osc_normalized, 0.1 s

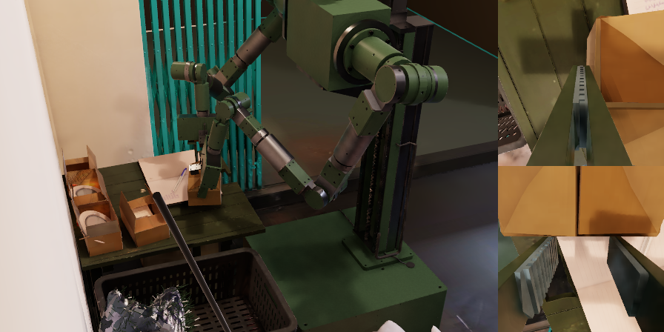R 407 -171 90, 5 18 -98, 95 -32 -1, 40. L 464 -12 88, 21 -15 -97, -31 -95 8, 0. Base. Camera 890 1503 1128, -30 -80 -52, -94 35 0

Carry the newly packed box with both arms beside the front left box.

[0.079, -0.108, 0.002, 0.004, 0.004, 0.038, 0.07, 0.055, -0.100, -0.002, 0.000, 0.000, 0.041, 1.00, 0.000, 0.000, 0.000]
